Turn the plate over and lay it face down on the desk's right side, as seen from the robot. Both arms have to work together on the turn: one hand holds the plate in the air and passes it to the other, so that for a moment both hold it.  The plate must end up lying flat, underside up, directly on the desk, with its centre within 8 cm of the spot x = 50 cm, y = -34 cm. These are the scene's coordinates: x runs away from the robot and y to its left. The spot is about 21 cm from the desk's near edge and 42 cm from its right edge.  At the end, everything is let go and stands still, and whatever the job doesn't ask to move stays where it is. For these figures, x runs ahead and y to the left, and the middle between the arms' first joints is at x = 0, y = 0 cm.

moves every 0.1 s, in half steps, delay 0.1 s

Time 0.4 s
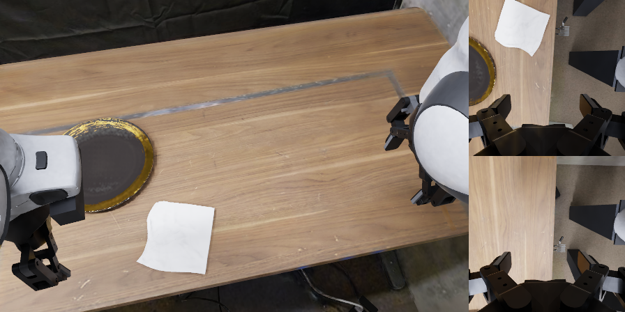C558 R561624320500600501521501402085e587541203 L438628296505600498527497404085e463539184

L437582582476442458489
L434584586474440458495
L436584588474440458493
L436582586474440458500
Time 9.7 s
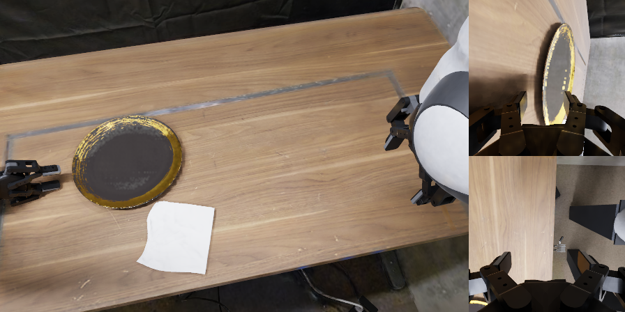C558 R561624320500600501521501402085e587541203 L399689356583540539534408520046e410581272

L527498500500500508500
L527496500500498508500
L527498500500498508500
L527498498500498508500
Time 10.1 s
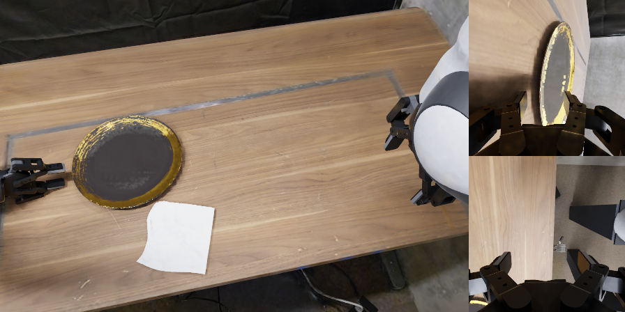C558 R561624320500600501521501402085e587541203 L401689358583540539535408520046e411581273

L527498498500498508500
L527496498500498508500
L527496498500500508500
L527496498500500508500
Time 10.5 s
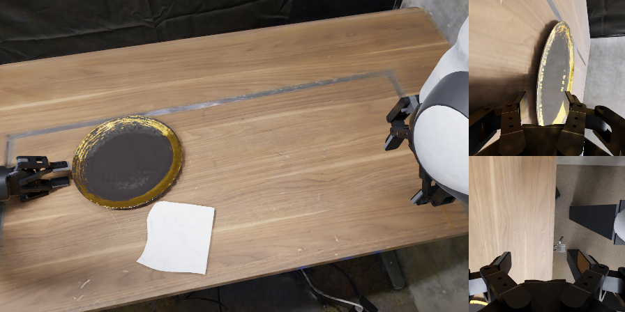C558 R561624320500600501521501402085e587541203 L403689359583540539535408520046e412580273

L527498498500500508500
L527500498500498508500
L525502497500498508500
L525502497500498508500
